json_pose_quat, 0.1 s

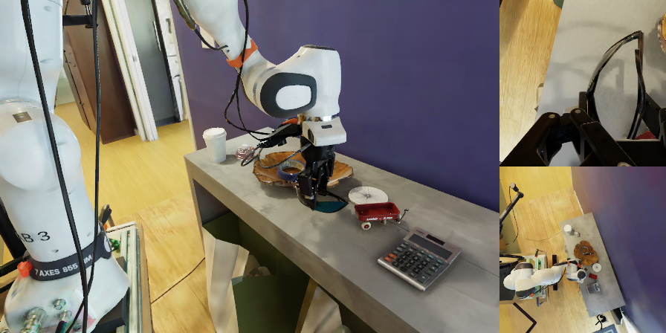R 524 24 83, -1 -2 -100, 85 53 -2, 55. Camera 193 -520 501, 26 85 -45, 94 -34 -9
{"arm": {"position": [0.524, 0.024, 0.083], "rotation": [0.003, 0.483, 0.876, -0.012], "gripper": 0.055}}

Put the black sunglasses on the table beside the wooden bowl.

{"arm": {"position": [0.517, 0.025, 0.059], "rotation": [-0.001, 0.495, 0.869, -0.003], "gripper": 0.015}}
